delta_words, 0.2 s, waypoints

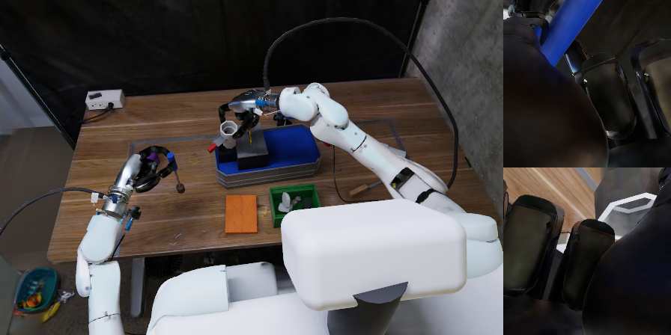R -63 783 712, -52 84 -18, 54 16 -83, 48, tips 32 -129 246, 33 -192 247, 32 -137 143, 51 -142 133, 63 -144 118. L -216 743 566, 86 24 46, -48 2 88, 15, tips -38 153 232, -40 178 232, -17 148 143, 1 155 132, 19 160 122. Camera 1039, 0 81 59, 100 0 0

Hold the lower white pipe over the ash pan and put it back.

R left 13 down 10 away 12 tipaway 2 ccw 3 tipright 1 close 48t500500500i500501500l500500500 L right 0 tipaway 0 close 15t500500500i500500500
